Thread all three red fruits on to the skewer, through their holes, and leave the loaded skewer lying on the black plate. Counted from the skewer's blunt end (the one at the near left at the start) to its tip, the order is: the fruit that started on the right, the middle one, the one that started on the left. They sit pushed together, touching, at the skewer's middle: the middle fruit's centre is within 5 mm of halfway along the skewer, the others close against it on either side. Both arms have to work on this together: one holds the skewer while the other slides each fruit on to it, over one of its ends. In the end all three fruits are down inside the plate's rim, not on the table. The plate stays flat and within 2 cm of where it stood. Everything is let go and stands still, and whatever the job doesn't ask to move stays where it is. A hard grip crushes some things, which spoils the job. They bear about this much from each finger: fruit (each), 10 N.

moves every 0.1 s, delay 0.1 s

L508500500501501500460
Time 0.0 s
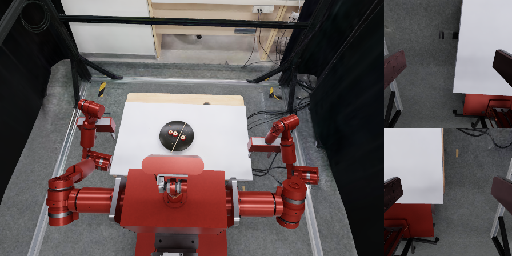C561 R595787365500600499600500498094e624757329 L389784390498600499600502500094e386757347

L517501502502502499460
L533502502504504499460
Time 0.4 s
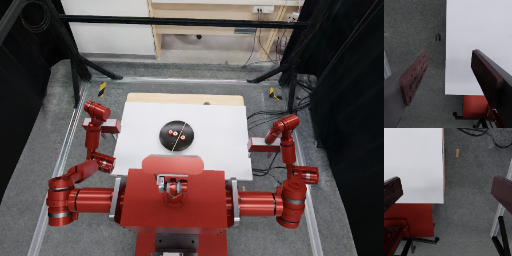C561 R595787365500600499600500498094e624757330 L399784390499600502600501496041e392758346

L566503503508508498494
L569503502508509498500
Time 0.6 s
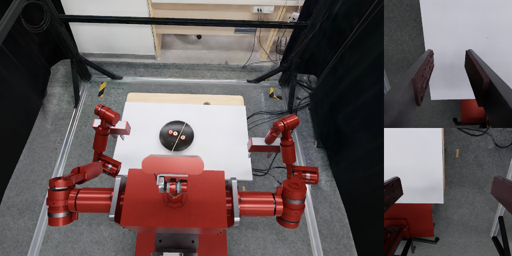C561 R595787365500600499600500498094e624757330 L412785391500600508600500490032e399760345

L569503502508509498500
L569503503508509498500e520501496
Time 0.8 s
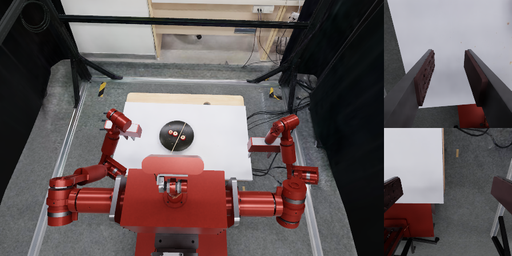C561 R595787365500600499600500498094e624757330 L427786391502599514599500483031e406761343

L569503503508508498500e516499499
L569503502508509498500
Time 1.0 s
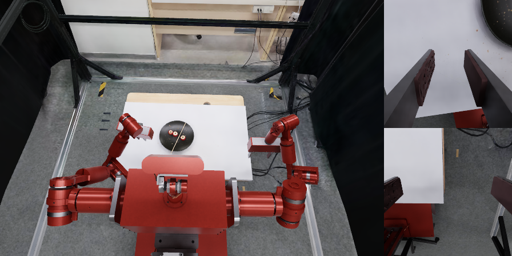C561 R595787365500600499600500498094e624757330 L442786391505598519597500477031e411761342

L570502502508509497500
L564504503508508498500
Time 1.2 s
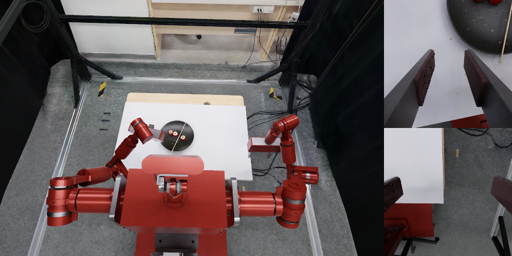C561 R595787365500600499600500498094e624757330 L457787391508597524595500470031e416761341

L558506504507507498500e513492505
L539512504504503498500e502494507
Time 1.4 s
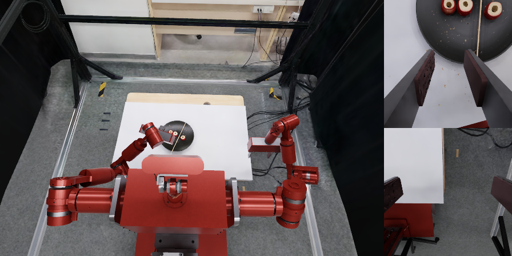C561 R595787365500600499600500498094e624757330 L471789391511595529593500464031e421760341

L522516505
L513513503
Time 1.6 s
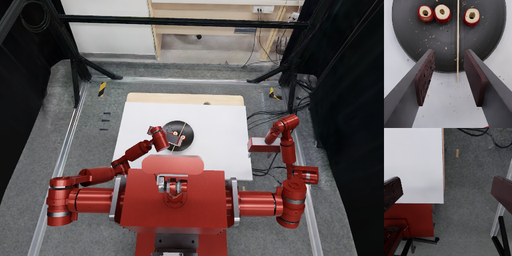C561 R595787365500600499600500498094e624757330 L478792391512594531593500463031e421759341

L510507501
L506502501
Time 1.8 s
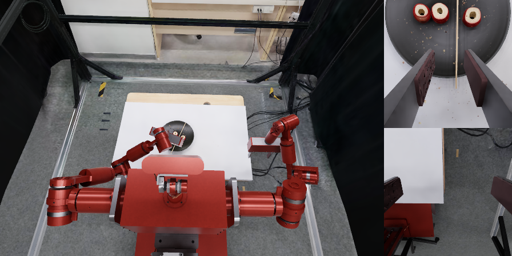C561 R595787365500600499600500498094e624757330 L479795392511595531593501463031e422759341

L503499502e499498504
L502498501e498498504
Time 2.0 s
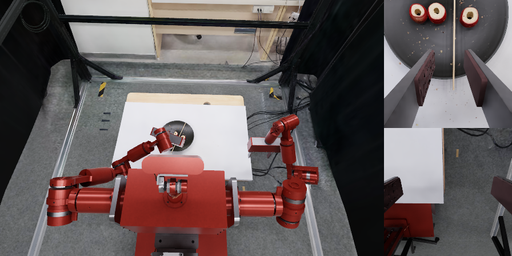C561 R595787365500600499600500498094e624757330 L481795392512595530593500463031e422759341

L502498501
L501499502
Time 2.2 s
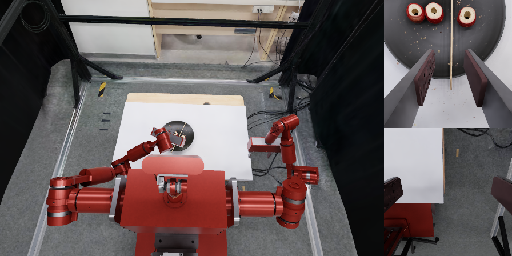C561 R595787365500600499600500498094e624757330 L481795391512595530593500463031e422759342

L501499501
hold
R500500500500500500460 L502507504500501500485
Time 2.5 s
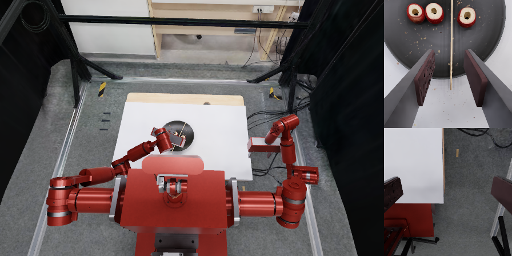C561 R595787365500600499600500498094e624757330 L481795391512594530593500463031e422759342

R500500500500500500460 L504515507500501500485
R500500500500500500463 L505526510500500500495
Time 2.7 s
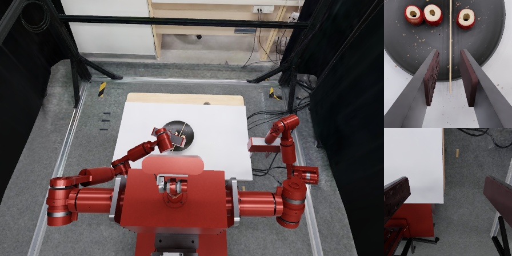C561 R595787365500600499600500498069e624757330 L482797393513594531593500462019e421759342

R500500500500500500481e509494500 L507534512
R500500500500500500492e511493501 L505527510
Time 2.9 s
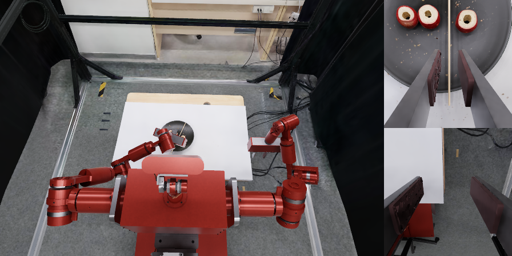C561 R595787365500600499600500498046e625757330 L484803395513594531593500462017e421759341

L503518506
L501509503
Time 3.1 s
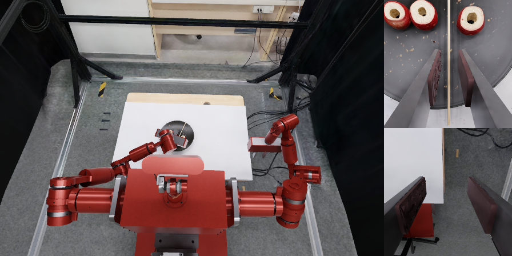C561 R595787365500600499600500498043e626756330 L484809397513594531593500462017e421760341

L500502501
hold
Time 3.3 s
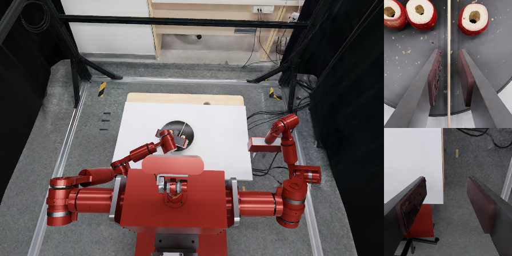C561 R595787365500600499600500498042e626756330 L484810397512594531593500462017e420760341

hold
hold
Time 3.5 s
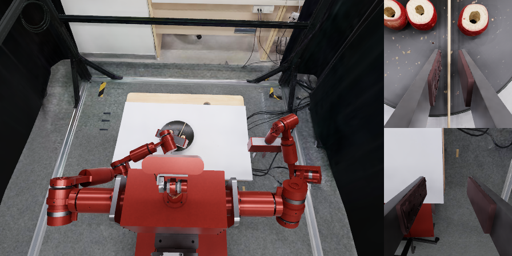C561 R595787365500600499600500498042e626756330 L484810397512594531593500462017e420760341

hold
hold
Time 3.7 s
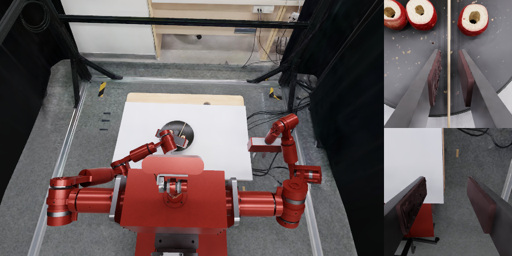C561 R595787365500600499600500498042e627756330 L485810397512594531593500462017e420760341

L499501498
L498502497
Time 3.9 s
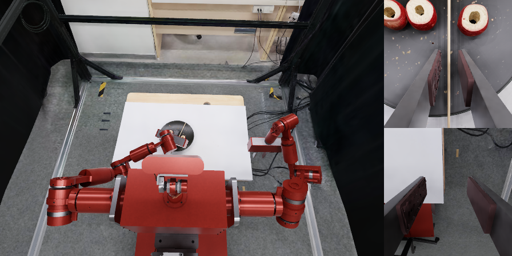C561 R595787365500600499600500498042e627756330 L484810397512594531593500462017e420760340

L499501499
hold
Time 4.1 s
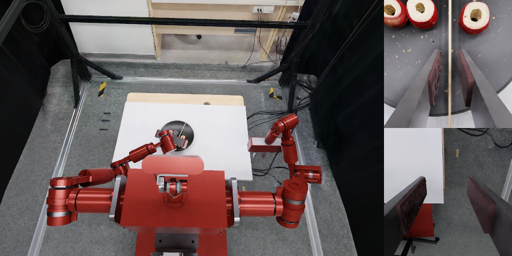C561 R595787365500600499600500498042e627756330 L484810397513594531593500462017e420760340

hold
hold
L500500499500500500483
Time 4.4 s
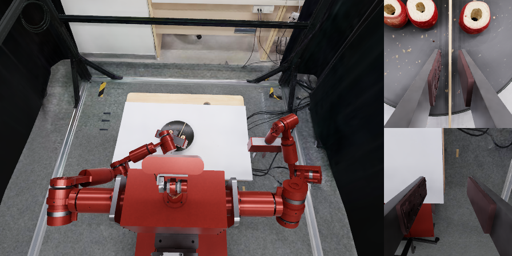C561 R595787365500600499600500498042e627756330 L484811397513594531593500462017e420760340

L500500500500500500483
hold
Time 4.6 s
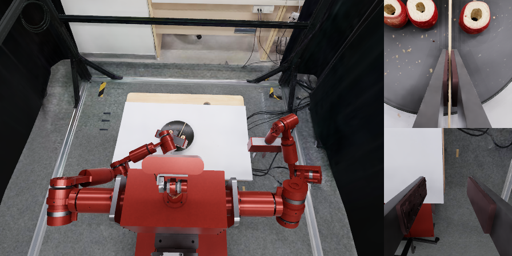C561 R595787365500600499600500498042e627756330 L484810397513594531593500462001e420760340

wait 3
R492500503502497501500 L500492500
R484501506503494503500 L500484500
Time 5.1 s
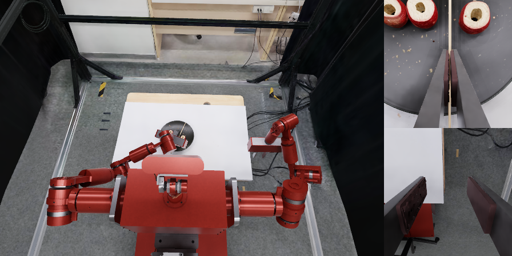C561 R595787365500600499600500498042e627756330 L484810397512594531593500463001e420760340

R470502511505489506500 L495474501506503495500
R458502515508485508500 L490466502512506490500
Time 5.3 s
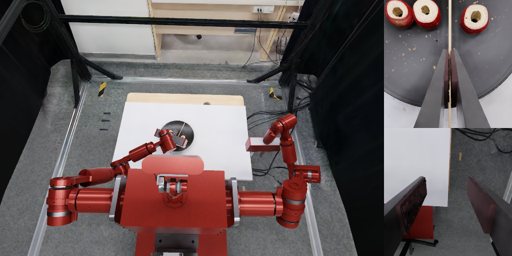C561 R591787367496600502600503504042e625756330 L484805397515593533592499461001e419761341

R447502519510481509500e489503505 L483473504519508486500
R439503521511478511500e487504505 L478481505525510482500
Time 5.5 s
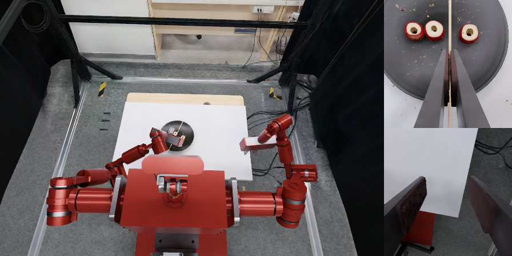C561 R580788371489599509598509517042e622757331 L481797398526587542590495457001e410764338

R436503522512476512500 L474486503525511481500e427533437
R436502523512477512500 L473486503525511481500e430522429
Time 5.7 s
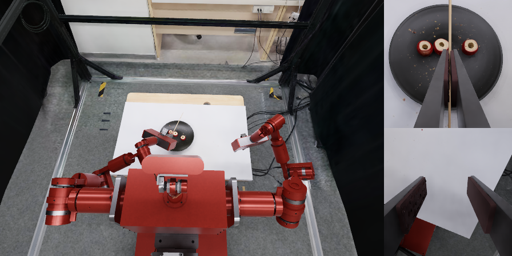C561 R567788377479597515592515536042e619758332 L477793400542572555585491447001e393771329

R436503522512477511500 L475486501525511480500
R436503522512477511500 L475486501526511481500
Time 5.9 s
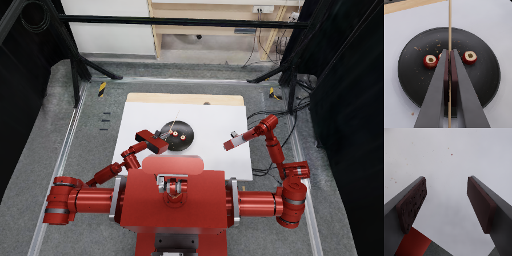C561 R553789382468593519583518553042e615760333 L473789401558552563578488438001e378775315

R436503522512477512500 L476484502526511481500
R436503522512477512500 L475483501526512480500
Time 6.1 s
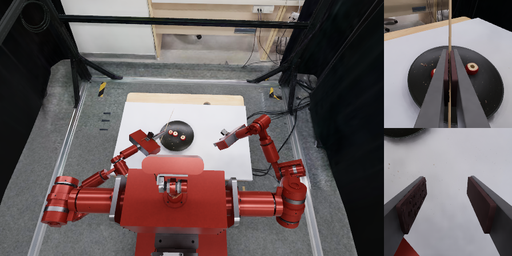C561 R539789388456587521570518569042e611761334 L468785402569530565571490430001e366773305

R435503521511478512500 L476484501523511482500
R435502521511478512500 L479484501521510483500
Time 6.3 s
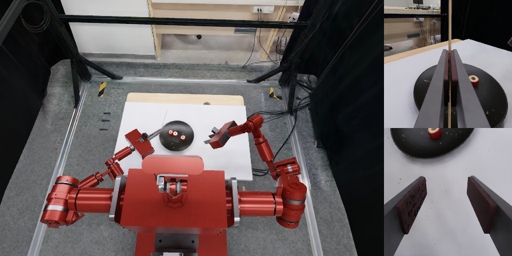C561 R525791393445581520555517582042e606762335 L463781402578508563563493423001e360771302

R436501521512477512500 L486491502514506489500
R436502521512477511500 L491493502509503493500
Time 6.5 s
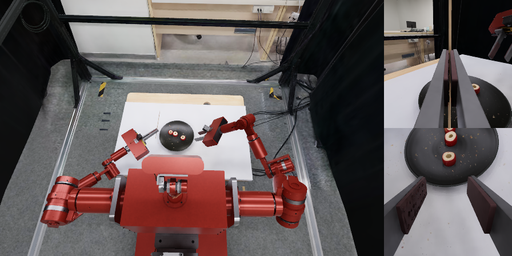C561 R511791398435574516538513592042e599761337 L459779402581491557558497418001e359770303

R445507517509482509500 L497496501504502497500
R453510513507486508500
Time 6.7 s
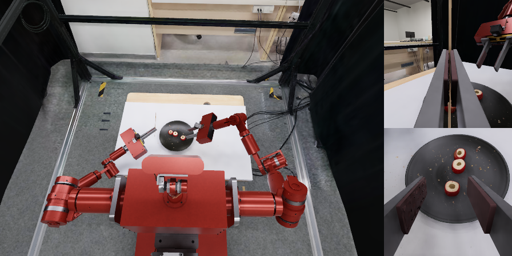C561 R498792402427567511521507598042e591759341 L457778403582484555556499417001e360770304

R471513506504492505500
R487514501
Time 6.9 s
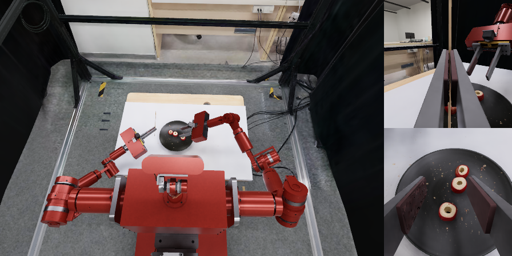C561 R490795405423563507512503599042e585758343 L457778403582484555556500417001e360770305

R496509500
R499502501
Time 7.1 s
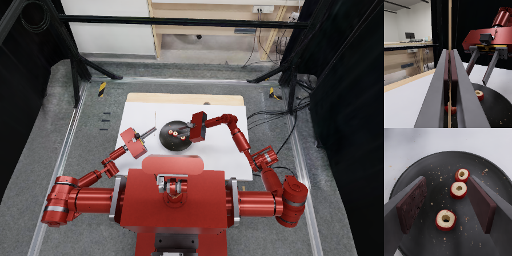C561 R488797406422562507511502599042e583758343 L457778403582484555556500417001e360770305

hold
hold
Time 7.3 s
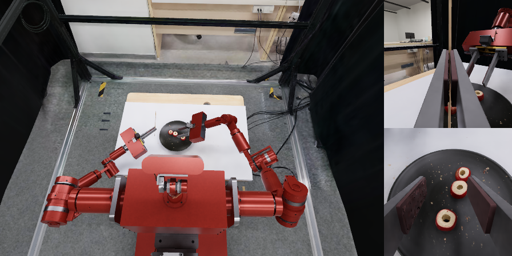C561 R488798406422562507511502599042e583758343 L457778403582484555556500417001e360770305

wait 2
R504506499
R507511498
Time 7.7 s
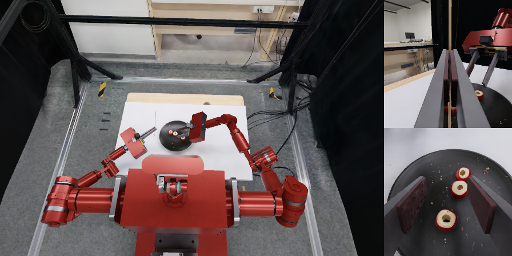C561 R487798405422562507511502599042e583758343 L457778403582484555556500417001e360770305

R510520497
R513527497
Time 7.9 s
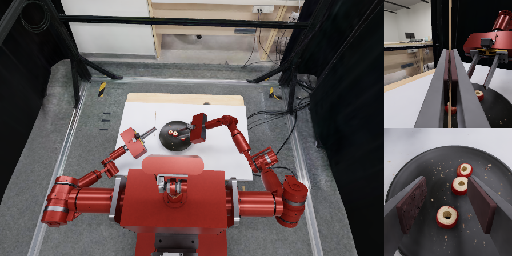C561 R489801405422562507510502599042e583759342 L457778403582484555556500417001e360770305

R508523498
R503516499
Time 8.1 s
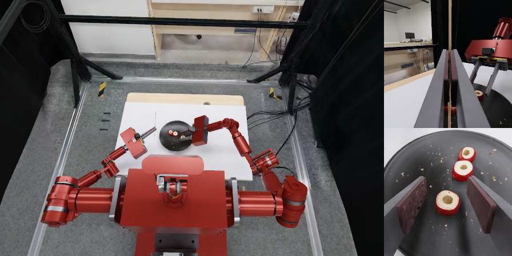C561 R492807404422562507511502599042e584760340 L457778403582484555556500417001e360770305

R501508500
hold
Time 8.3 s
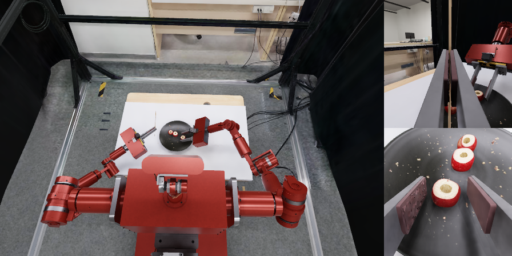C561 R492809404422562507511502599042e584761339 L457778403582484555556500417001e360770305

hold
hold
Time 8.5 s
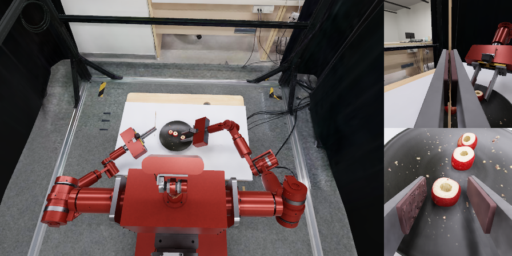C561 R492810404422562507511502599042e584761339 L457778403582484555556500417001e360770305

R500500500500500500495
R500500500500500500495
R500500500500500500495
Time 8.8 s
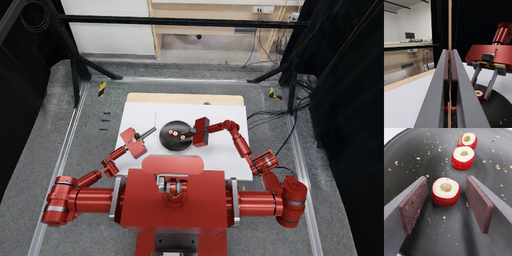C561 R492810404422562507511502599039e584761339 L457778403582484555556500417001e360770305

R500500500500500500495
R500500500500500500495
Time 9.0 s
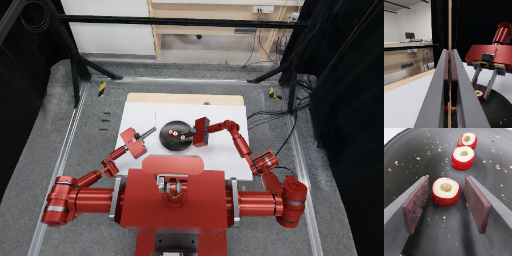C561 R492810404422562507511502599036e584761339 L457778403582484555556500417001e360770305

R500500500500500500495
R500500500500500500495
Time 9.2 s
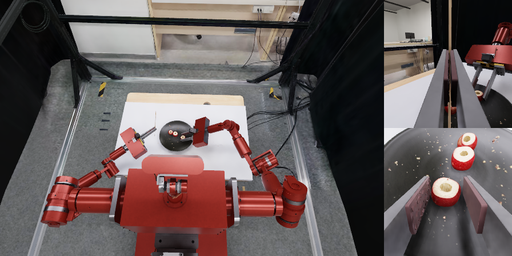C561 R492810404422562507511502599032e584761339 L457778403582484555556500417001e360770305

R500500500500500500495
hold
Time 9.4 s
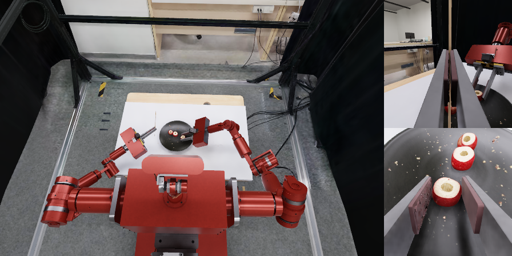C561 R492810404422562507511502599030e584761339 L457778403582484555556500417001e360770305

hold
hold
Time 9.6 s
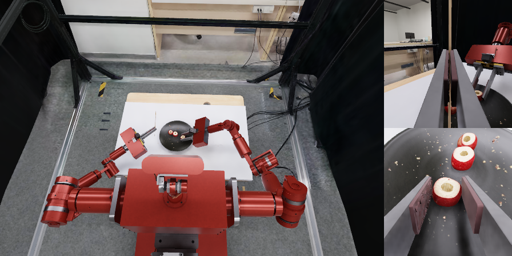C561 R492810404422562507511502599029e584761339 L457778403582484555556500417001e360770305

R499493500
R499486499
R497471500
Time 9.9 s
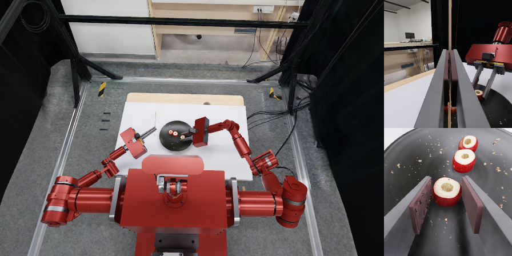C561 R492808404422562507511502599029e584761340 L457778403582484555556500417001e360770305

R495459501499501501500
R489448503499503504500
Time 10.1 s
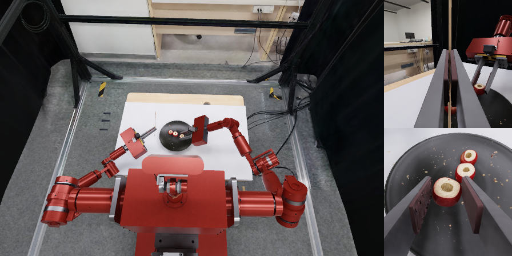C561 R491801403422562507511503599029e585760341 L457778403582484555556500417001e360770305

R485441504499504506500
R484438504499504506500
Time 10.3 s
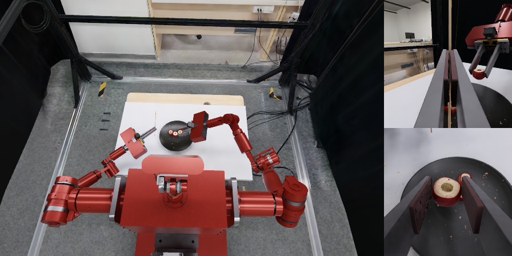C561 R488789404420559508514505599029e585758343 L457778403582484555556500417001e360770305

R483438504499504506500
R482438505500504506500
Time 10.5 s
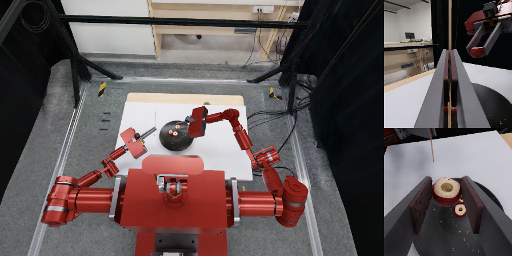C561 R485775405418556510517507598029e584755345 L457778403582484555556500417001e360770305

R483438504499504506500
R483437504499504506500e480483511
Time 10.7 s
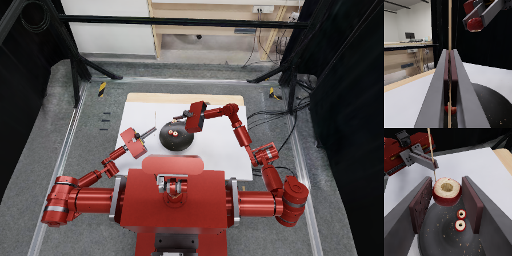C561 R481762406416552513520508598029e581752348 L457778403582484555556500417001e360770305

R483437504499504506500e477481511
R482439503499504506500
